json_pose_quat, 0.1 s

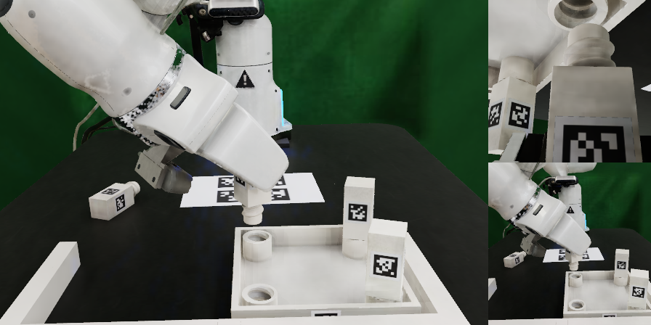R 493 -9 110, -36 61 -71, -87 -49 2, 30. Camera 991 -19 283, -95 1 -31, 2 100 -3
{"arm": {"position": [0.493, -0.009, 0.110], "rotation": [0.185, -0.797, 0.469, 0.332], "gripper": 0.030}}

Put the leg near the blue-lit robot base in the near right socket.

{"arm": {"position": [0.496, -0.004, 0.102], "rotation": [0.188, -0.795, 0.464, 0.343], "gripper": 0.000}}
